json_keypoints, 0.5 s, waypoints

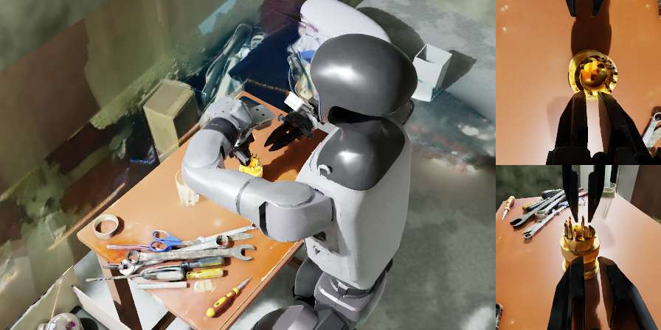R 246 -142 69, 24 95 -22, 97 -25 -2, 12. L 260 -67 78, -9 -24 -97, -96 28 2, 10. Camera -278 606 1049, 41 -52 -75, -79 -61 -1
{"right": {"points": [217.6, -255.8, 95.3, 230.9, -138.2, 69.6, 261.8, -146.2, 69.1]}, "left": {"points": [271.5, -38.5, 194.2, 245.9, -62.7, 78.5, 274.8, -71.2, 77.9]}}

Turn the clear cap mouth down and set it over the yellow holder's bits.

{"right": {"points": [217.6, -255.6, 95.2, 230.8, -138.0, 69.6, 261.7, -145.9, 69.1]}, "left": {"points": [272.0, -38.5, 212.1, 247.3, -63.3, 96.4, 275.6, -71.6, 95.9]}}
